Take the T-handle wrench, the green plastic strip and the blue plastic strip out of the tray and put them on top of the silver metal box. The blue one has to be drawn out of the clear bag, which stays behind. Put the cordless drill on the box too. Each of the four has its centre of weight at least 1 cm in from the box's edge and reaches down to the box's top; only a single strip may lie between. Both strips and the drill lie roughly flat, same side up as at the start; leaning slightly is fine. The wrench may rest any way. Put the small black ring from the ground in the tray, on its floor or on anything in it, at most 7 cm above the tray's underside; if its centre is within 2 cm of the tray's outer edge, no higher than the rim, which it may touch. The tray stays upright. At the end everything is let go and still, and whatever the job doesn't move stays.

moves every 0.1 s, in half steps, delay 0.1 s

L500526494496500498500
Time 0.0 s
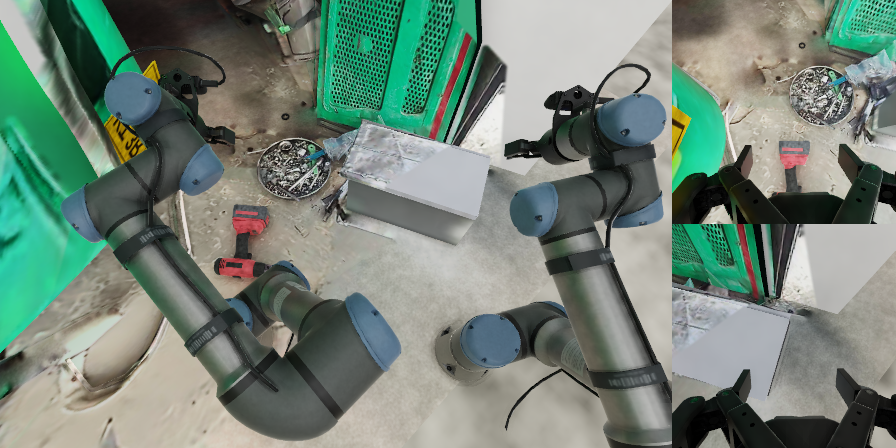C564 R610669376504588547600499493088 L426668385502588547600500495087

L505590476489498495500
L511666453478498491500
L521712433472496489500
L525702428472498489500
L523644444481498492500
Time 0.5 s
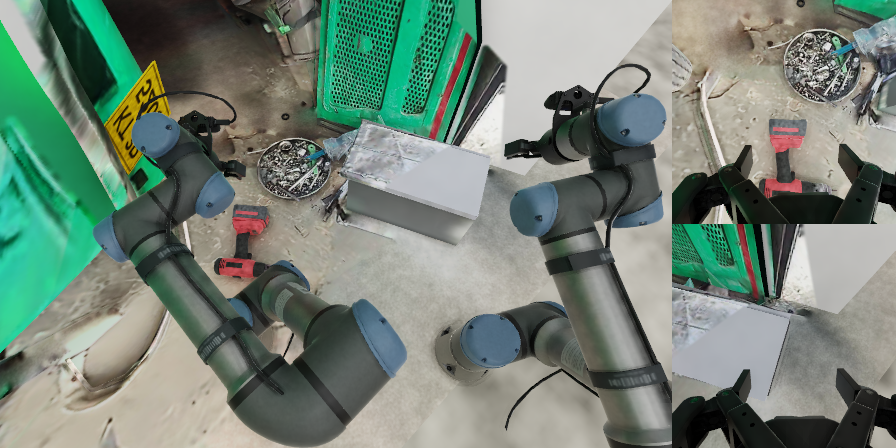C564 R610669376504588547600499493088 L430702374508594533600493497087

L511568472491500496500
L502516494
hold
hold
hold
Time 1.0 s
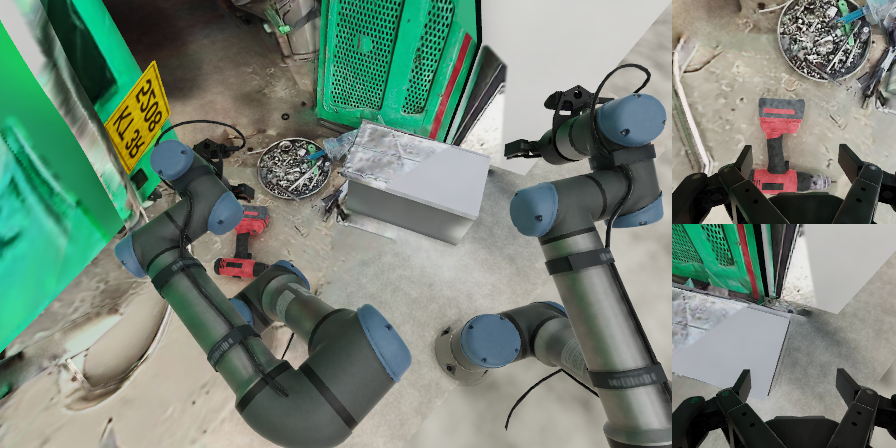C564 R610669376504588547600499493088 L431711371510595529600491497087

hold
L484548491491498496500
L459648464471498491500
L452734426456498482500
L471710419459500483500
L493608449479500489500
L500528485494500498500
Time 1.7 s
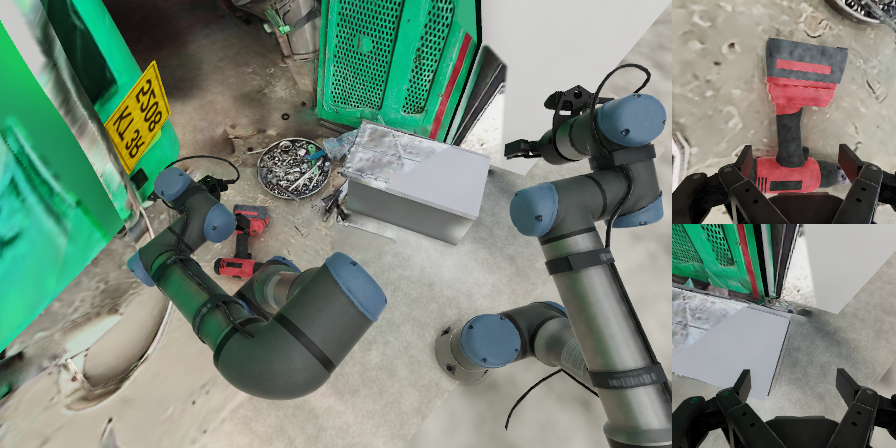C564 R610669376504588547600499493088 L425746359519598506598481502087

hold
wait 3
L503522503
L508566507
L519604506
L523596501
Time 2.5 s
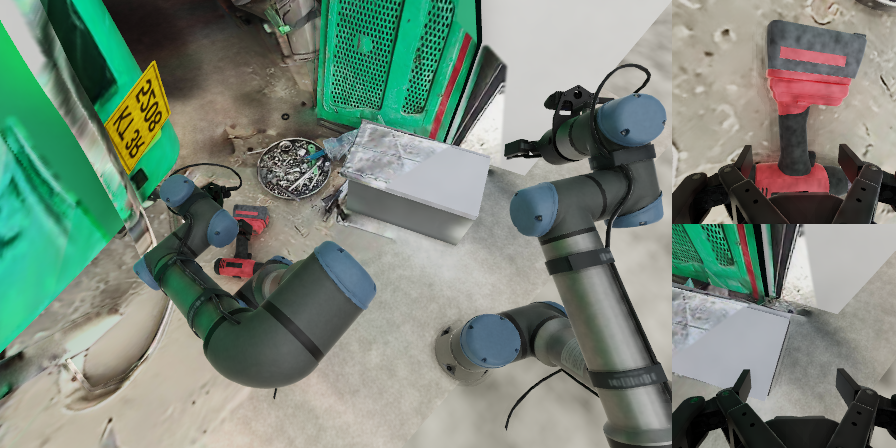C564 R610669376504588547600499493088 L426756360518598506598481502087

L515550500
L504512500
hold
hold
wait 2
L500500500500498500460
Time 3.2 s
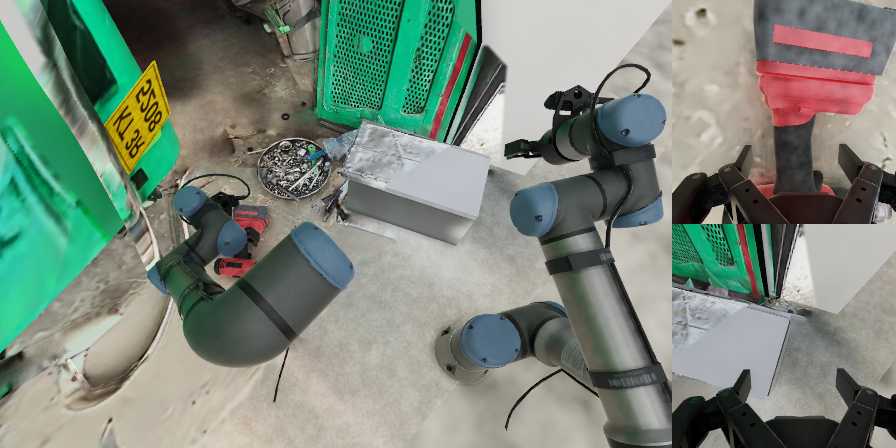C564 R610669376504588547600499493088 L428762360519598506598481502087

L497500501500498500460
L497500501500498500460
L500500500500500500460
L500498500500500500460
L500494500500500500460
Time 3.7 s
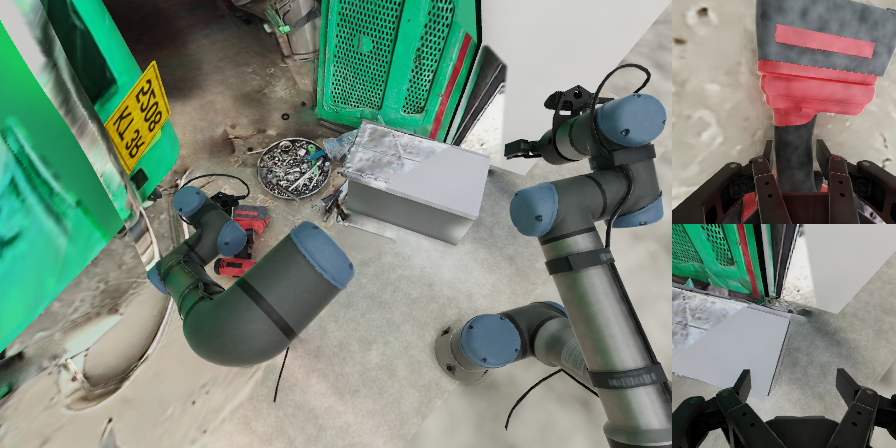C564 R610669376504588547600499493088 L428762360519598506598481503035

L500490500500500500465
L499488502500500500468
L497490503500500500468
L497492503500500500468
L497482501
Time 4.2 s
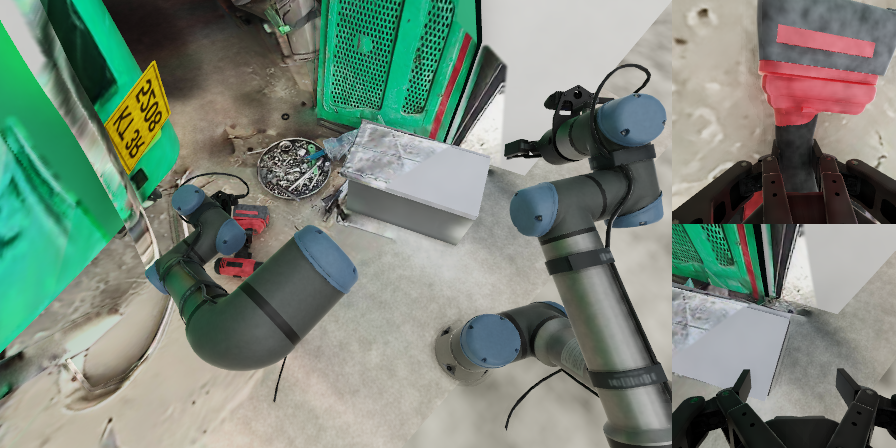C564 R610669376504588547600499493088 L428761360519598505598481503033

L499472502
L497464503
L497472503
L497484501
L499494502
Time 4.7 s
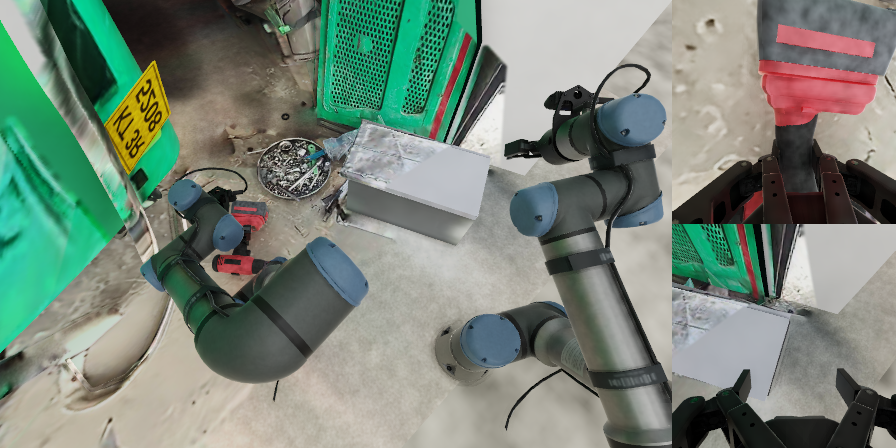C564 R610669376504588547600499493088 L428755360519598505598481503033

L497498501
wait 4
L504488510
L522460531500506500490
L551422555500512500490
L585388573502516501490
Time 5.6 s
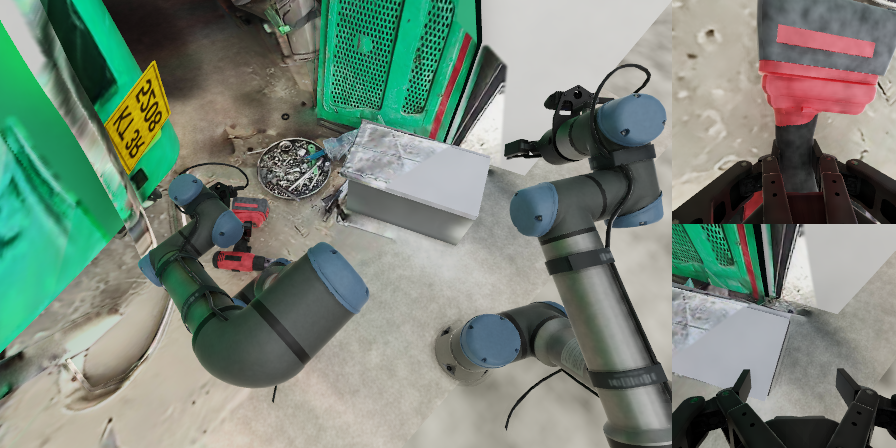C564 R610669376504588547600499493088 L431749364519598505598481499033

L614366575502518501490
L636356564500518500490
L642362543500518500490
L625386523500514500490
L585424509501510498490
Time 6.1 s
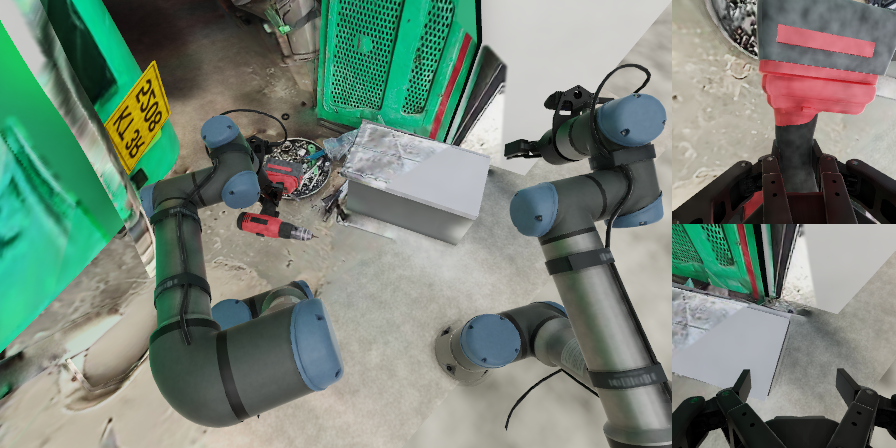C564 R610669376504588547600499493088 L460718377519598503597481486033

L538466503
L511492500
hold
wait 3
L509494510
L530478532500504500490
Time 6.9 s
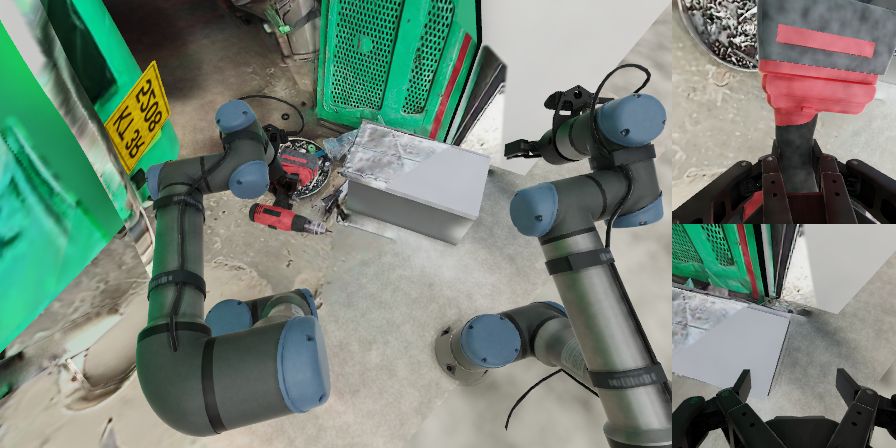C564 R610669376504588547600499493088 L465714377520598502597481484033

L567458564499508502490
L612444591499510502490
L660442606499512502490
L709446607502514501490
L756458594502516501490
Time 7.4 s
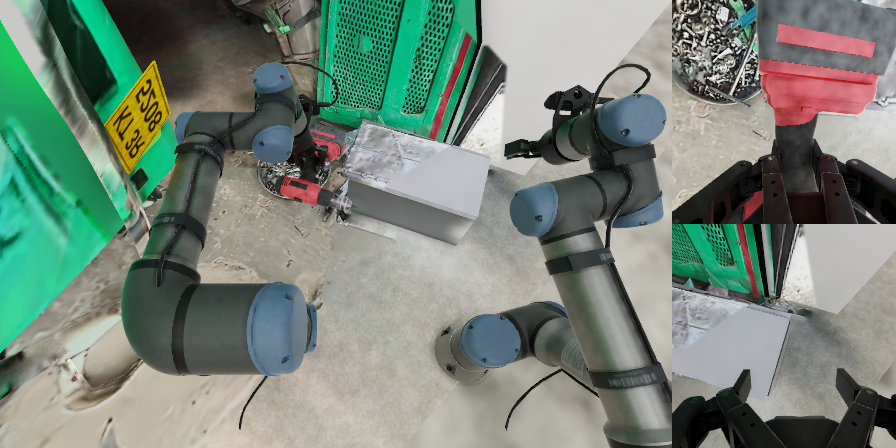C564 R610669376504588547600499493088 L493703397519598500595481476033

L788476566500516500490
L803494531500516500490
L796510494500514500490
L767518466500512500490
L709522454500508500490
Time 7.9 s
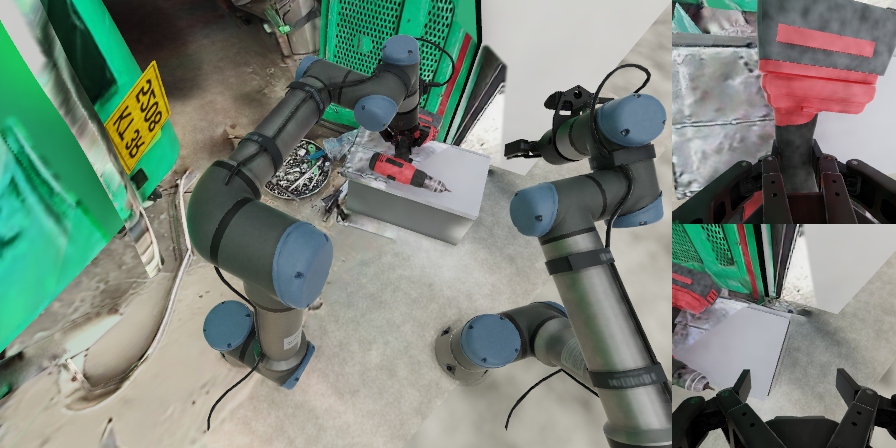C564 R610669376504588547600499493088 L553701403519598498592481466033

L632516463
L555508481
L512500498
hold
hold
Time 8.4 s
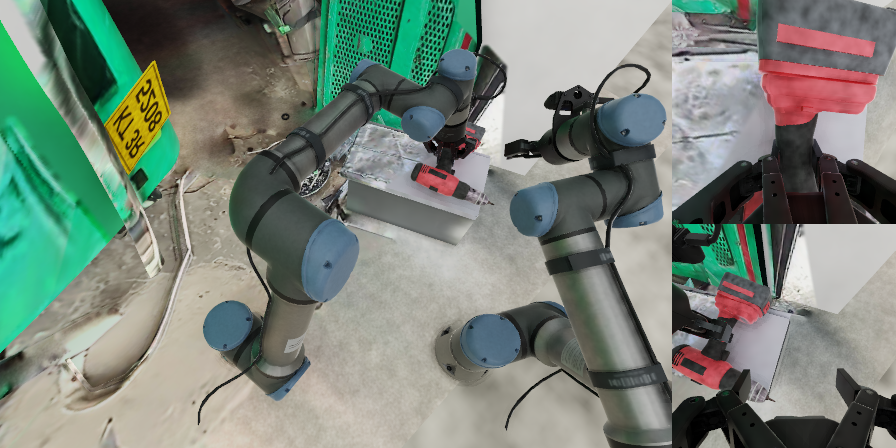C564 R610669376504588547600499493088 L576704398519598498591481464033

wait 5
L500508500
L500530500
L499540497
L499530497
L501512498
L501506498
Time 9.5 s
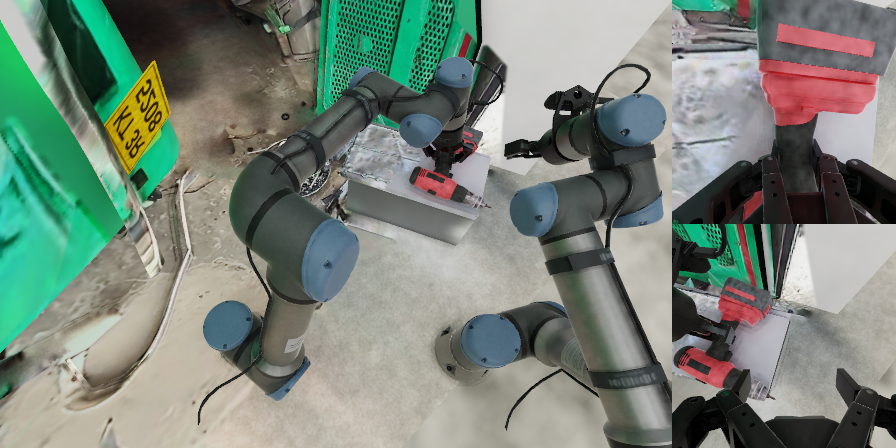C564 R610669376504588547600499493088 L576708398519598498591481464033

L501504498
L501504498
L501504498
L501504498
L501504498
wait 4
L498500499500502500516
L498500499500502500516
L498500499500500500516
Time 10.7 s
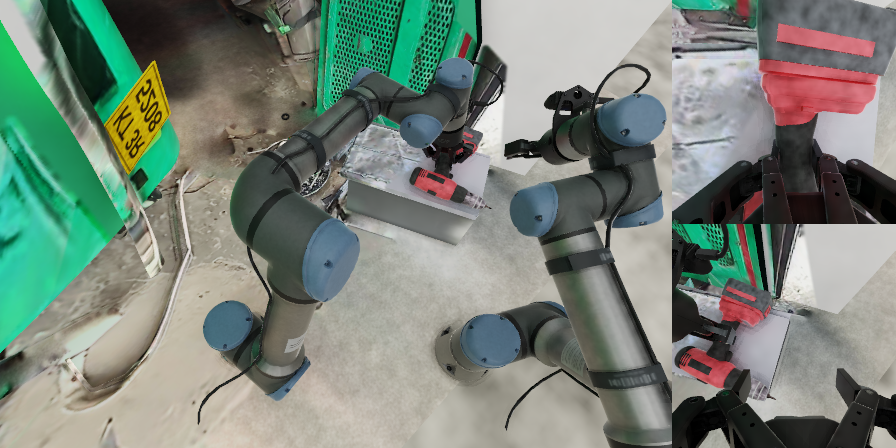C564 R610669376504588547600499493088 L576708398519598498591481463038

L500498500498500499511
L500486500
L500476500
L497470501
L497468501
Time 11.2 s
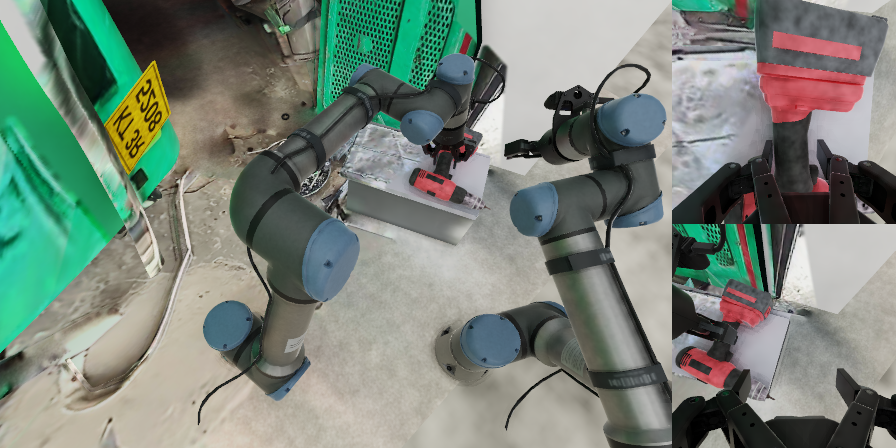C564 R610669376504588547600499493088 L576705398520598497591481463049

L497466501
L498476499
L498488499
hold
hold
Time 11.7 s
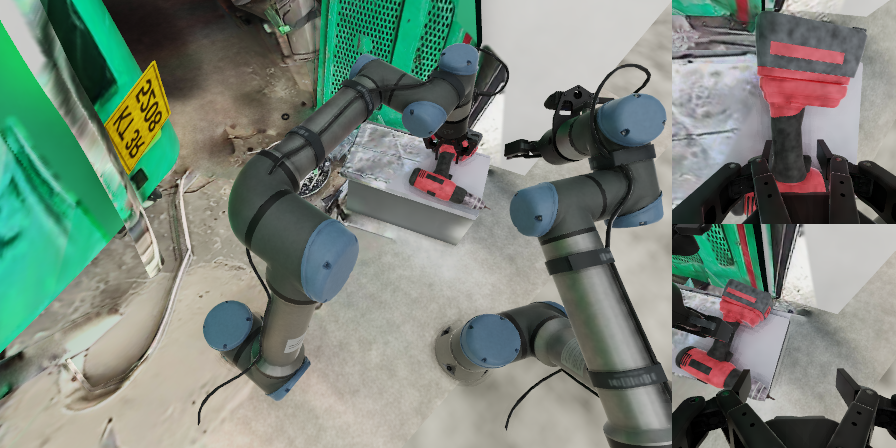C564 R610669376504588547600499493088 L576700397520598497591481463049

hold
L499486502500500500476
L499474502500500500476
L499468502500500500476
L500482500500500500492
L500494500
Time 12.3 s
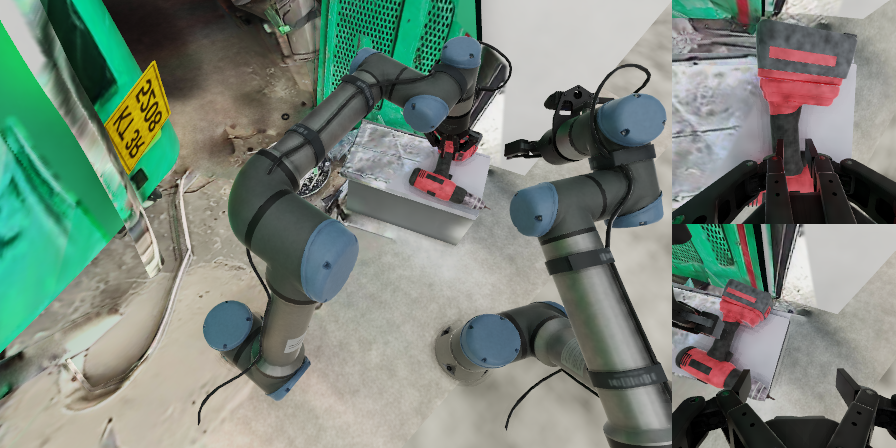C564 R610669376504588547600499493088 L576696398520598497591481463024

hold
hold
L479504513
L427514546
L353526585501500503500
L288540606
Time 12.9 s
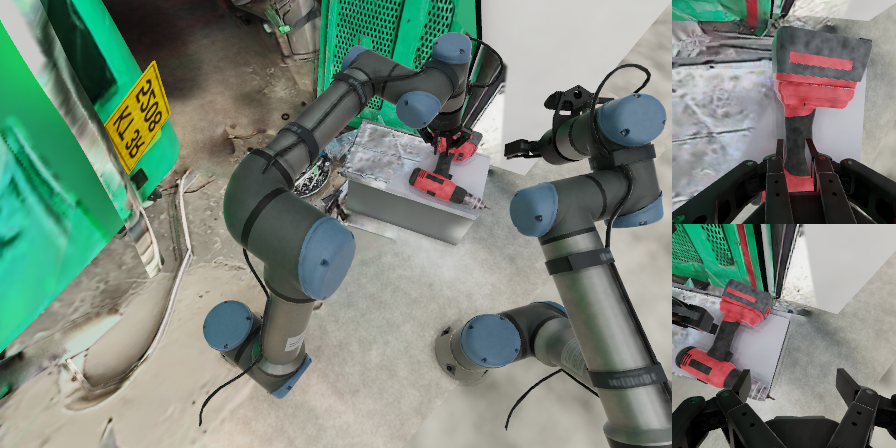C564 R610669376504588547600499493088 L564698405519598497591481463024

L249546603
L237552583499502502500
L257548554
L303542528
L371526510
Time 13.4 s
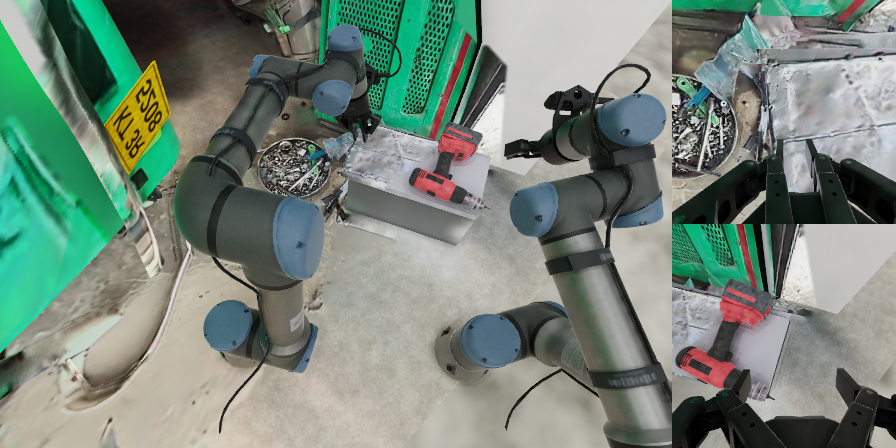C564 R610669376504588547600499493088 L509709422518598497591483462024

L443512503
L487504501
hold
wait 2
L487522505502504501500
L455572516502512505500
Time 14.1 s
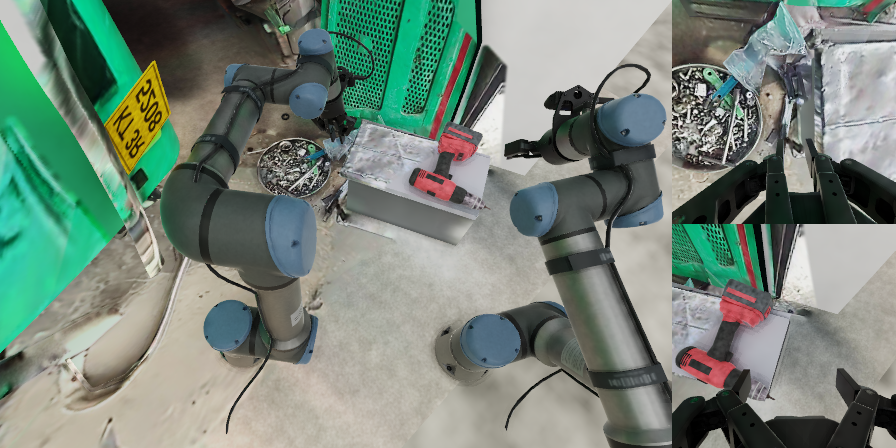C564 R610669376504588547600499493088 L502711422518598498591483462024

L410634526504522512500
L377676521504530517500
L366684506501532518500
L382660488500530515500
L417608486498520510500
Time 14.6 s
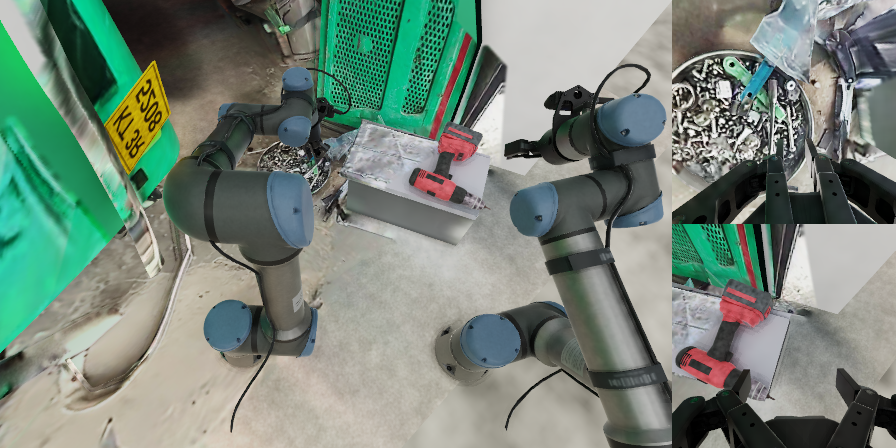C564 R610669376504588547600499493088 L477746425506600497582493443024

L463548491500510504500
L490510498
hold
hold
hold
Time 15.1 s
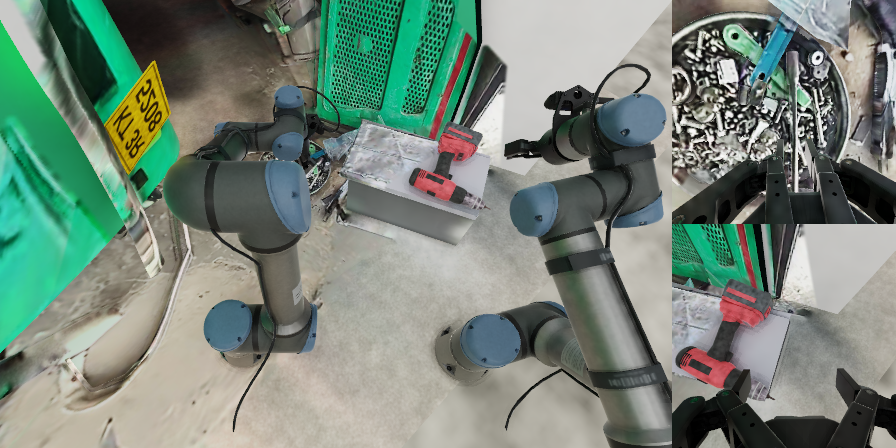C564 R610669376504588547600499493088 L472752424504600497579495439024

L502518501
L504554500500498500500
L505570498
L503546497
L503514499
hold
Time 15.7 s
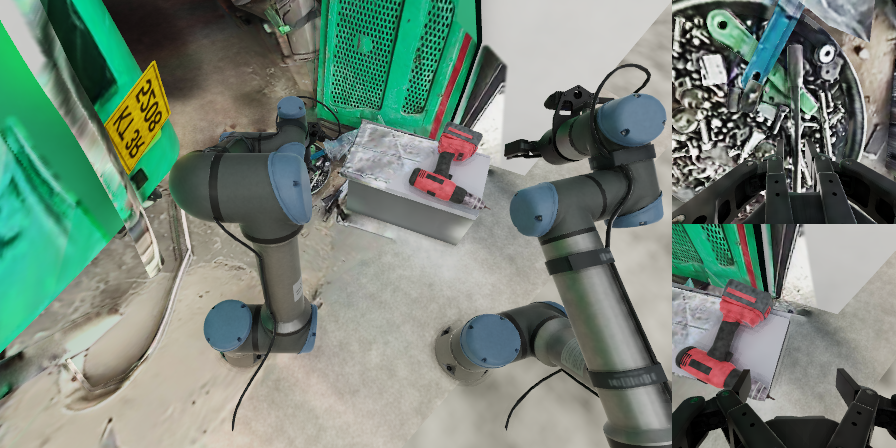C564 R610669376504588547600499493088 L473761424504600497580495440024

hold
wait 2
L500500500500500500476
L500500500500500500476
L500500500500500500476
L500500500500500500491
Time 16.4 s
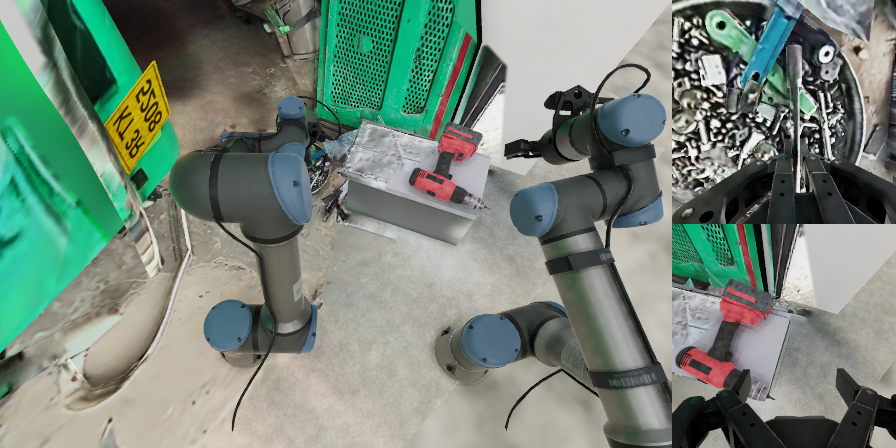C564 R610669376504588547600499493088 L473761424504600497580495440009

L500500500500500500491
L500500500500500500491
L500488500
L500476500
L499464502
L499464502
L499472502
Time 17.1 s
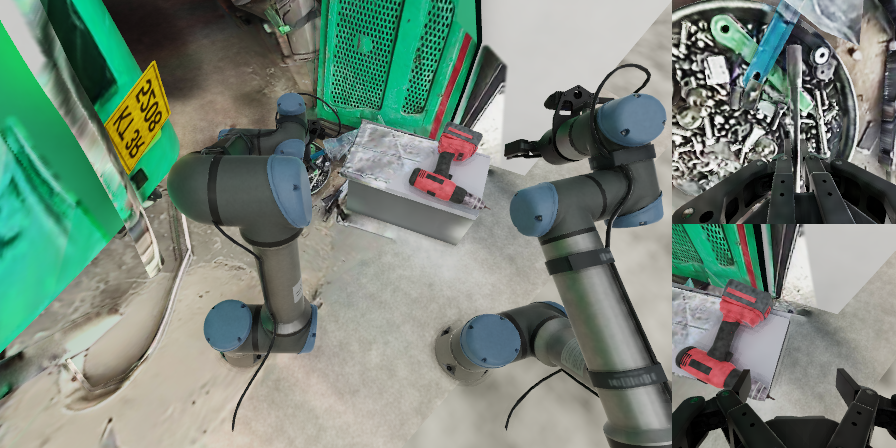C564 R610669376504588547600499493088 L473757424504600496580494440010

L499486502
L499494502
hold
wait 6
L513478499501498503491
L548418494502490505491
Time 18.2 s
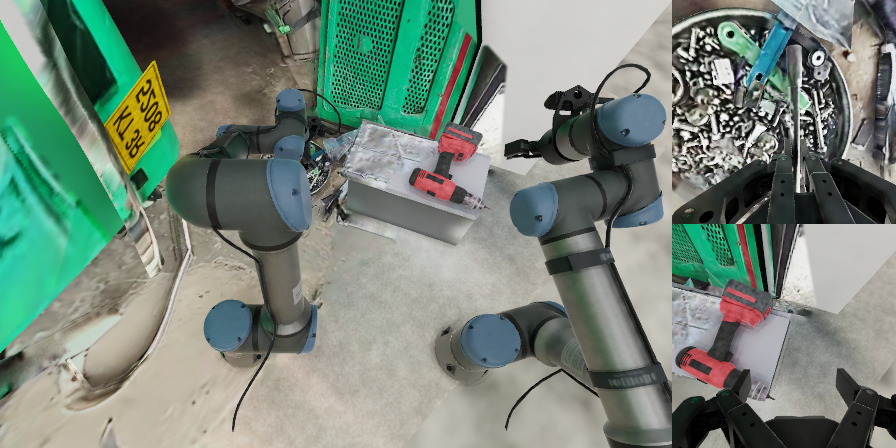C564 R610669376504588547600499493088 L473754424504600497580495440010

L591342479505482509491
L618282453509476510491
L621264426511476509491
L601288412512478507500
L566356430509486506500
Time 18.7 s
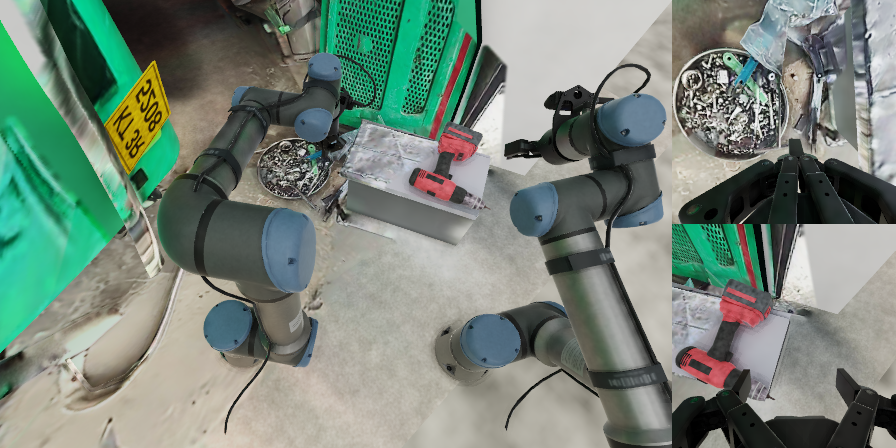C564 R610669376504588547600499493088 L496710412497600504589504454000

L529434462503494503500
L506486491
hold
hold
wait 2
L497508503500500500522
